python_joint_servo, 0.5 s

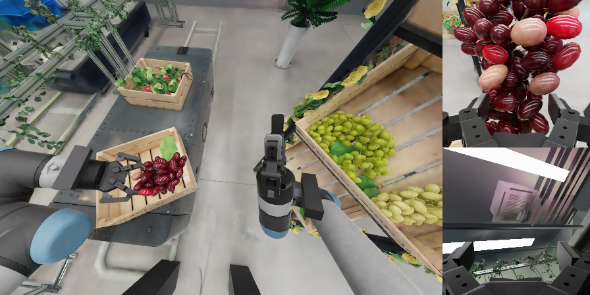R joints -193 -54 102 -288 -69 81, 578 -155 594, 54 25 81, 83 -34 -45, 85. L joints -183 -82 117 -138 -144 75, 505 159 373, 9 -82 -57, -99 -10 0, 61. Camera 449 -77 763, 43 4 -90, 10 -100 0
right.servo_j([-3.373, -0.940, 1.778, -5.026, -1.200, 1.418])
right.gripper.move(0.085)
left.servo_j([-3.190, -1.432, 2.041, -2.400, -2.522, 1.307])
left.gripper.move(0.061)

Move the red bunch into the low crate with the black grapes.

right.servo_j([-3.314, -0.807, 1.638, -5.507, -0.714, 1.884])
left.gripper.move(0.021)
